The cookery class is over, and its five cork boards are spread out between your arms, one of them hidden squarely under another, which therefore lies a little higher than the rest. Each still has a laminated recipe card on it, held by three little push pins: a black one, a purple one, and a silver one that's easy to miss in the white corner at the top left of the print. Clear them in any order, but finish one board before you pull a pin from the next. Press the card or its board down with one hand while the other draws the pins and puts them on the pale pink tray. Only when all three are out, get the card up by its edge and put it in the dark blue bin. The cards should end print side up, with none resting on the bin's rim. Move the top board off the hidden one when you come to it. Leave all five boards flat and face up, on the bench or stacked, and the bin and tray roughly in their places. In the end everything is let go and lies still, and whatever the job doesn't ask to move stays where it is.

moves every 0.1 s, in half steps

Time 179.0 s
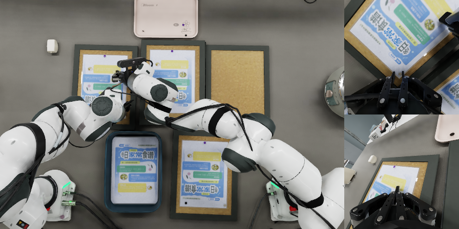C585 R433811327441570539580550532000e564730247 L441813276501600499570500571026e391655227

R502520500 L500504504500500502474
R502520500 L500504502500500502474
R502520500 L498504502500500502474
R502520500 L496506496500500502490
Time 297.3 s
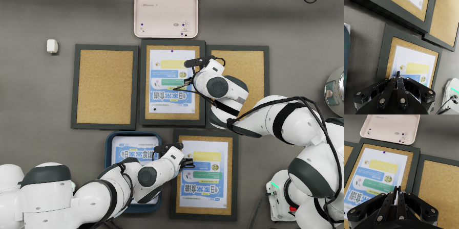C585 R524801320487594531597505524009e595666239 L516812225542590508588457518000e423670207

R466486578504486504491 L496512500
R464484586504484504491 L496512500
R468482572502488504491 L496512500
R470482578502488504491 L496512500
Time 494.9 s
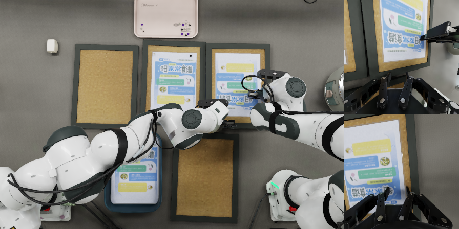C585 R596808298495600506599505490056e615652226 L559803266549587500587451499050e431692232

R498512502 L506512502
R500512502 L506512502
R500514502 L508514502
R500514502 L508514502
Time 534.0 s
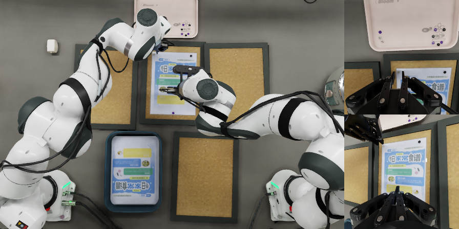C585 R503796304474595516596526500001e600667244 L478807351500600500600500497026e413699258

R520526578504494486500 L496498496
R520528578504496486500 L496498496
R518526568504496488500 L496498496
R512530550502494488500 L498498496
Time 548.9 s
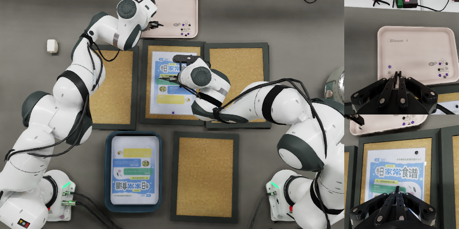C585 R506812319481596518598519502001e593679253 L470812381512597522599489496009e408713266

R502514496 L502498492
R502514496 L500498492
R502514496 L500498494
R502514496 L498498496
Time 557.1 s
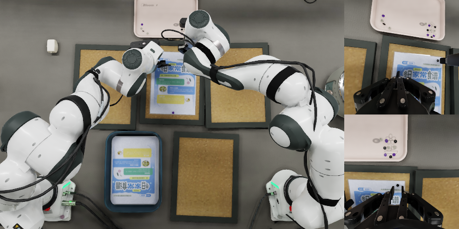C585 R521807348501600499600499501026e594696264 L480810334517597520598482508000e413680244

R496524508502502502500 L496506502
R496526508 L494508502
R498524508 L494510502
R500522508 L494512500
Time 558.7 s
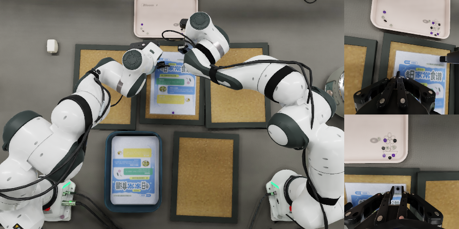C585 R521811349499600499600501499026e594698265 L479813334516597519598483509000e414681245

L502504508
L502504506
R504500498 L502504504
R504500498 L500504502
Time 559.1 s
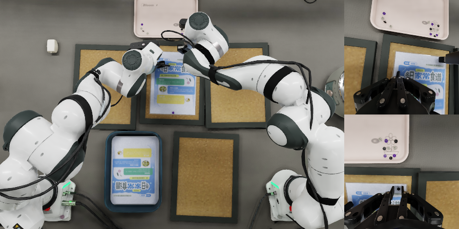C585 R520811349499600500600501500026e593698265 L479813335516597520598482508000e414681245

R504500498 L500504500
R504500498 L500504500
R504500498 L500504498
R502500498 L500504498
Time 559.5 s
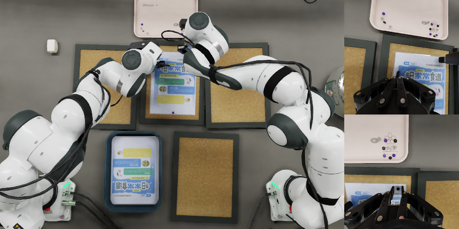C585 R521811349500600500600500500026e593698265 L479813335517596520598482508000e414681245

L500504498
L500504498
L500504498
L500504498
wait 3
R500502500 L500506498
L500508498
R500504500 L500510498
R500504500 L500512498
R500506500 L500514498
R500508500 L500516498
R500510500 L500516498
R500510500 L500516498
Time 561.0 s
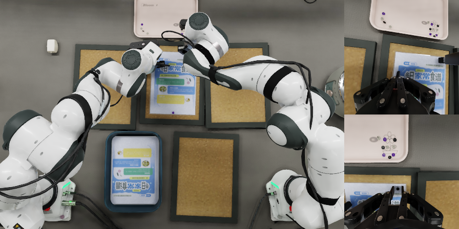C585 R521812349500600499600500500026e593698265 L479813335517596520598481507000e414681245

R500510502 L500516498
R500508502 L500516498
R500508504 L500516498
R498506504 L500516498
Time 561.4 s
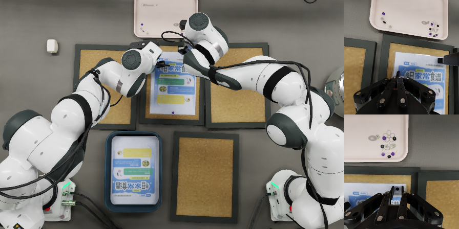C585 R521812348500600499600500500026e593699265 L479813335517596520598481507000e414681245

R498506504 L500516498
R498508504 L500516498
R498506504 L500516498
R498506506 L500516498
R498506506 L500516498
R498506506 L500516498
R498506506 L500516498
R498506506 L500516498
R498506504502498500474 L500516498
R500506502502498500474 L500516498
R500506502502498500475 L500516498
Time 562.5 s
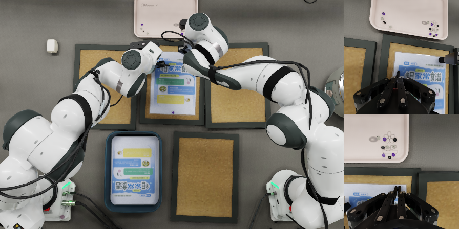C585 R521813349500600500600500500009e593699265 L479813335517596520598481507000e414681245

R502506498500500500491 L500516498
R502506498500500500491 L500516498
R502506498500500500491 L500516498
R502506498 L500516498
R502506498 L500516498
R502506498 L500516498
R502506498 L500516498
R502506498 L500516498
R502506498 L500516498
R502506498 L500516498
R502506498 L500516498
R502506498 L500516498
R502506498 L500516498
R502506498 L500516498
R502506498 L500516498
R502506498 L500516498
R502506498 L500516498
R502506498 L500516498
R502506498 L500516498
R502506498 L500516498
R502494498 L500516498
R502482498 L500516498
R502464500 L500516498
R500446500 L500516498
R498426504502500502491 L500516498
R496408508 L500516498
R480404532512500508491 L500516498
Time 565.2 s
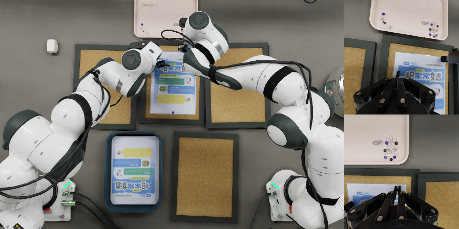C585 R520809351499600502600501500009e593698265 L479813335517596521598481508000e414681245

R466412550520500514491 L500516496
R464434550520498516491 L500516496
R460458556522498516491 L500516496
R460474564524498516491 L500516496
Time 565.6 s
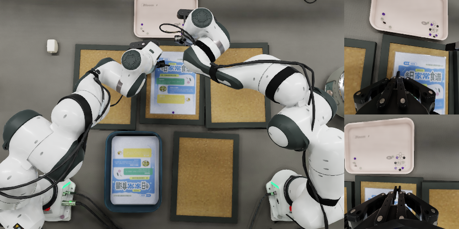C585 R515802359491599511600509500009e594697264 L479813335517596521598481508000e414681245

R452482574526500516491 L500516496
R460488562520500512491 L500516496
R456494566520500514491 L500516496
R452496572520500514491 L500516496
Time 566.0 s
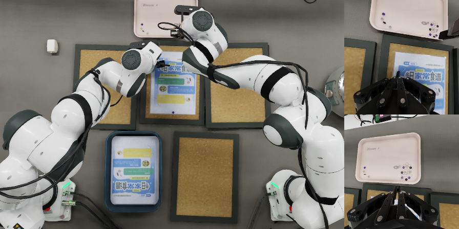C585 R508802368483596524599517503009e591702266 L479813335517596521598481508000e414681245

R454494574522500516491 L500516496
R460502568518502514491 L500516496
R466508558516502510491 L500516496
R476502542510500506491 L500516496
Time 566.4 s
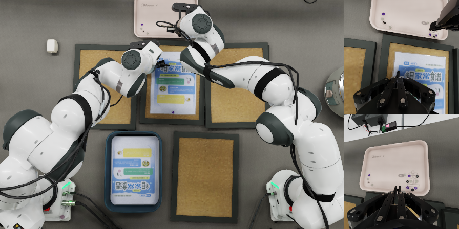C585 R503806376477592532597523504009e589711267 L479813335517596521598481508000e414681245

R482502532508500504491 L500516496
R488500526506500504491 L500516496
R492498522506500504491 L500516496
R494496520 L500516496
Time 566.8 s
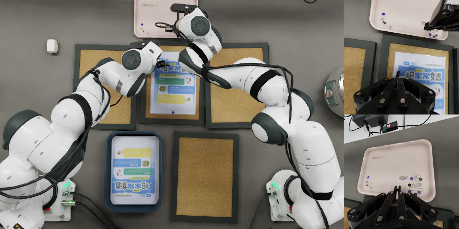C585 R501809378476591534597524504009e588717267 L479813335517596521598481508000e414681245

R496496516 L500516496
R496494514 L500516496
R498494514 L500516496
R498494512 L500516496
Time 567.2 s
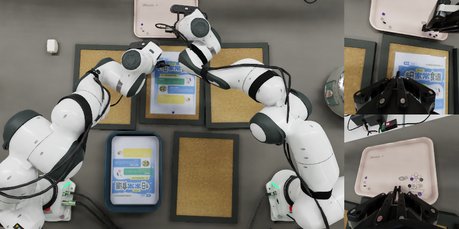C585 R501812379475590535597525504009e587719267 L479813335517596521598481508000e414681245

R498488512 L500516496
R498484512 L500516496
R498480512 L500516496
R500480510 L500516496
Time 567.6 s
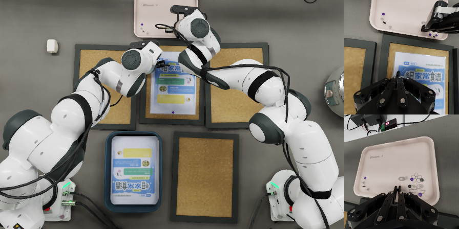C585 R500813379475590535597525504009e587721267 L479813335517596521598481508000e414681245

R500480510 L500516496
R500480510 L500516496
R500482508 L500516496
R502486506 L500516496
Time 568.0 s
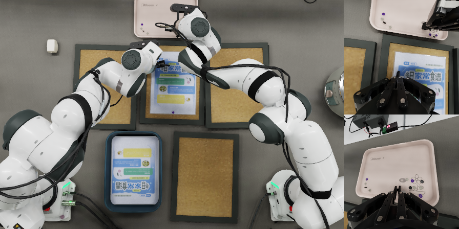C585 R500811381475590536597526505009e587721267 L479813335517596521598481508000e414681245

R502494500 L500516496
R504498498 L500516496
R504500496 L500516496
R502500496 L500516496
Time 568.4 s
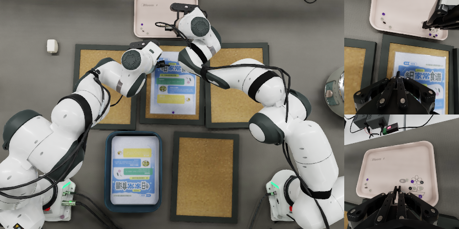C585 R500811381475590536597525505009e587721267 L479813335517596521598481508000e414681245

L500516496
L500516496
L500516496
L500516496
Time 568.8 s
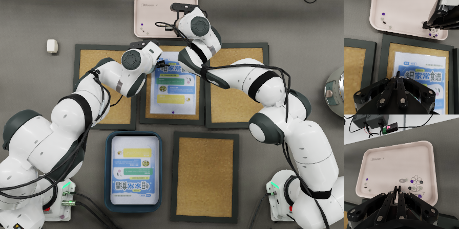C585 R500811381475590536597525505009e587721267 L479813335517596521598481508000e414681245

R500498498498500500517 L500516496
R500498498498500500517 L500516496
R498498498500500502517 L500516496
R498498498500500502507 L500516496
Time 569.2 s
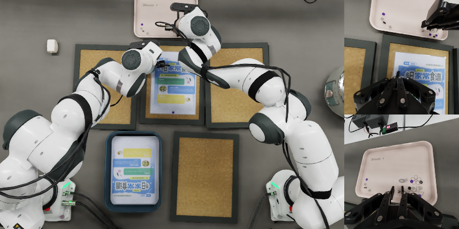C585 R501811381476590536597524505026e587721267 L479813335517596521598481508000e414681245

L500516496
L500516496
L500516496
L500516496
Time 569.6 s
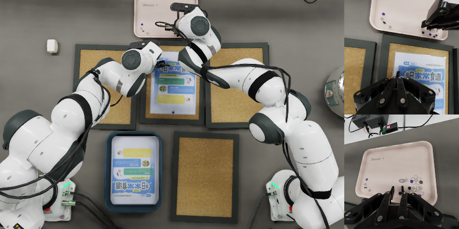C585 R501811381476590536597524505026e587721267 L479813335517596521598481508000e414681245

L500516496
L500516496
L500516496
R500502496 L500516496
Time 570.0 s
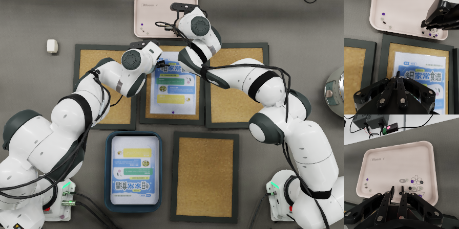C585 R500811381475590536597525505026e587721267 L479813335517596521598481508000e414681245

L500516496
R502486498 L500516496
R502470500 L500516496
R504446496 L500516496
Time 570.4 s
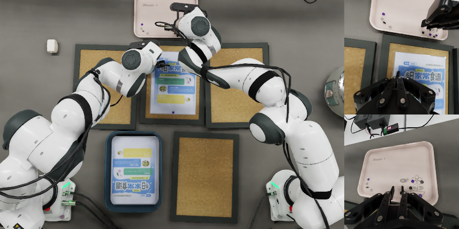C585 R500809381474590536597526505026e587719267 L479813335517596521598481508000e414681245

R508428490498500498500 L500516496
R520436460494500496500 L500516496
R532452432490500492500 L500516496
R542470410486502490500 L500516496
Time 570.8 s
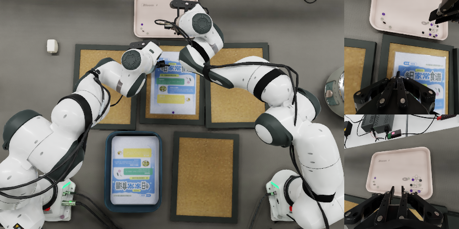C585 R501800377475590535597524506026e589708266 L479813335517596521598481508000e414681245

R549484398486504490500 L500516496
R553490394486504492500 L500516496
R555494394488506492500 L500516496
R546496418490506494500 L500516496
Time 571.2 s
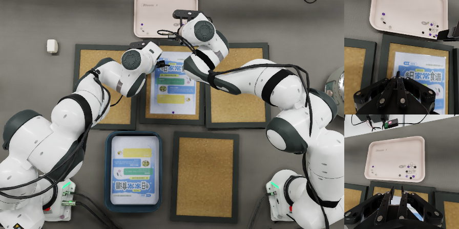C585 R506798363479593529598521506026e592693262 L479813335517596521598481508000e414681245

R544496420492506494500 L500516496
R542496420492506494500 L500516496
R542496412492506494500 L500516496
R536494430492506496500 L500516496
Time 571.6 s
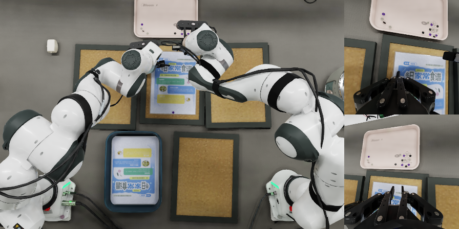C585 R511799350482595524598517505026e595684258 L479813335517596521598481508000e414681245

R530492426492506496500 L500516496
R524490422492506496500 L500516496
R520490412492508494500 L500516496
R514490430494508496500 L500516496
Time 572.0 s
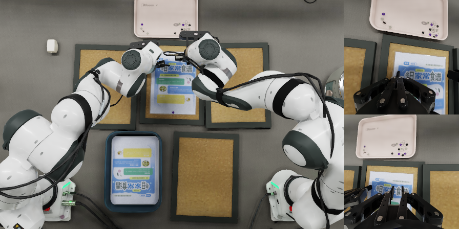C585 R515799338485597520599515504026e597677253 L479813335517596521598481508000e414681245

R508490426494506496500 L500516496
R502488424494506494500 L500516496
R498490414492506494500 L500516496
R496490432494508494500 L500516496
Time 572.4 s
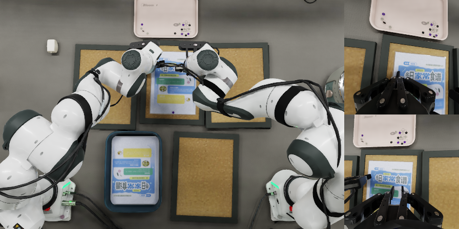C585 R515799326487598516599513504026e597672248 L479813335517596521598481508000e414681245

R490488428492508494500 L500516496
R486488426492508492500 L500516496
R482488418490506492500 L500516496
R482488436494506492500 L500516496
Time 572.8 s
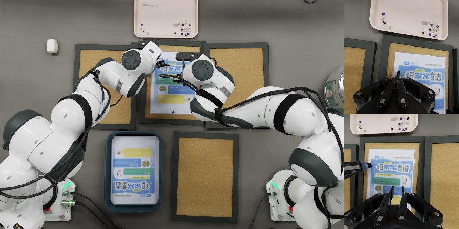C585 R513799313490599512599510504026e596669244 L479813335517596521598481508000e414681245

R478488436494506492500 L500516496
R474488434494508492500 L500516496
R468488426492508492500 L500516496
R472488440494508494500 L500516496
